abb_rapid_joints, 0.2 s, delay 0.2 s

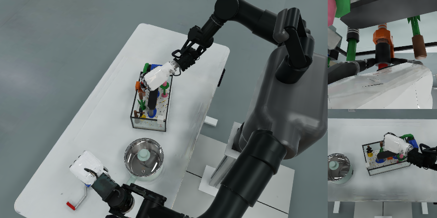R joints 95 -9 -46 75 -134 -19 -30, 499 -24 139, 67 2 -74, -2 100 1, 25, tips -30 101 192, -31 160 204, -32 117 142, -51 122 141, -69 129 139. L joints -31 60 -58 -73 101 -15 -17, 474 389 202, 26 -34 -90, 92 -19 34, 28, tips 12 99 199, 12 158 209, 20 115 147, 38 118 146, 56 125 146. Camera 148 525 1002, 21 -46 -86, -91 -41 0
T_ROB_R: MoveAbsJ [95.5,-9.5,-46.2,74.9,-133.7,-19.0,-30.2], vmax, fine, tool0;
T_ROB_R: g_MoveTo 24.7;
T_ROB_R: Set_thumb [-29.8,101.1,191.6];
T_ROB_R: Set_index [-30.7,160.5,204.2];
T_ROB_R: Set_middle [-32.4,117.3,141.5];
T_ROB_R: Set_ring [-51.4,122.2,141.1];
T_ROB_R: Set_little [-69.1,129.3,139.0];
T_ROB_L: MoveAbsJ [-30.6,60.1,-58.0,-73.0,100.8,-14.6,-16.9], vmax, fine, tool0;
T_ROB_L: g_MoveTo 28.0;
T_ROB_L: Set_thumb [11.6,98.7,199.3];
T_ROB_L: Set_index [11.8,158.3,208.8];
T_ROB_L: Set_middle [20.1,115.4,146.9];
T_ROB_L: Set_ring [38.4,117.9,146.2];
T_ROB_L: Set_little [56.4,125.1,146.2];

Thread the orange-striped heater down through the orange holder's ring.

T_ROB_R: MoveAbsJ [94.5,-8.9,-46.4,74.1,-133.9,-19.0,-30.5], vmax, fine, tool0;
T_ROB_R: g_MoveTo 0.0;
T_ROB_R: Set_thumb [-29.8,100.9,191.6];
T_ROB_R: Set_index [-30.7,160.1,204.1];
T_ROB_L: g_MoveTo 32.3;
T_ROB_L: Set_thumb [11.6,99.0,199.3];
T_ROB_L: Set_index [11.8,157.5,208.6];
T_ROB_L: Set_little [56.4,125.1,146.1];
